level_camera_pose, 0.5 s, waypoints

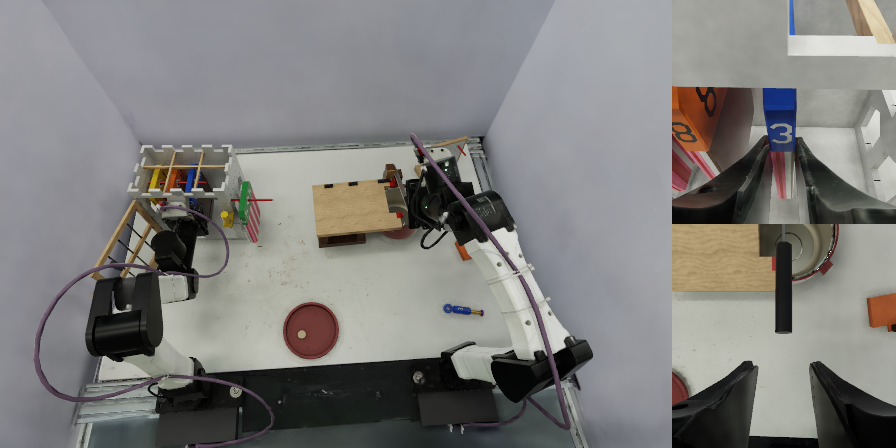R 186 701 416, -7 77 64, 99 0 11, 37. L -384 842 528, -4 0 100, 100 -1 4, 14. Camera 995, -1 87 49, 100 1 0
R547675354493577564599500511037 L404711382496500600600499504014

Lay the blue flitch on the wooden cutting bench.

R547675354493577564599500511038 L412710381500501600600499500000
